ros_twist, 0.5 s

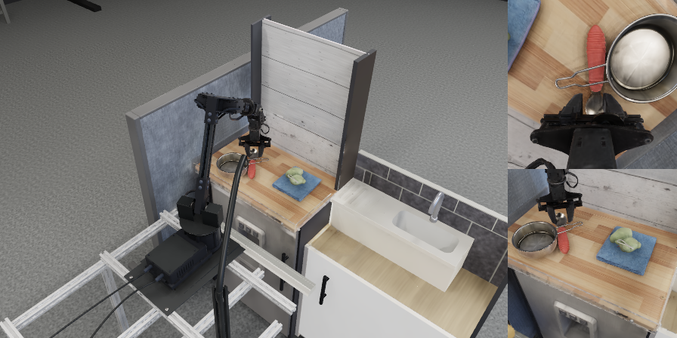R 350 123 33, 1 0 -100, -59 81 -1, 30. Camera -513 -596 902, 59 49 -64, 64 -77 0

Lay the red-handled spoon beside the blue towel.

twist: {linear: {x: -0.015, y: -0.006, z: -0.017}, angular: {x: 0.00, y: 0.01, z: 0.00}}
gripper: {position: 0.030}
